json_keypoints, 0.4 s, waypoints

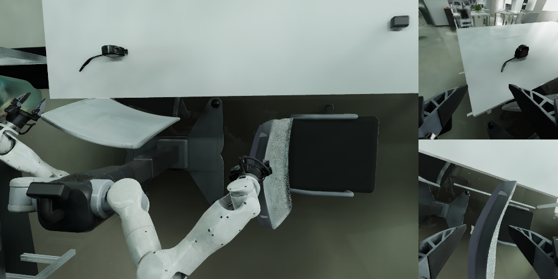R 99 -617 277, 21 -6 -98, 25 -96 11, 80. L 360 397 148, 76 -33 -56, -39 -92 2, 80. Camera 322 -642 1306, -12 18 -98, -1 -98 -18
{"right": {"points": [73.8, -610.1, 394.7, 86.1, -569.2, 272.0, 111.4, -664.9, 283.0]}, "left": {"points": [268.8, 436.7, 215.5, 340.5, 351.2, 149.0, 379.3, 442.9, 147.4]}}

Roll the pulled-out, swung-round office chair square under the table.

{"right": {"points": [-2.4, -620.5, 411.4, 27.7, -586.8, 289.7, 30.5, -685.3, 303.8]}}
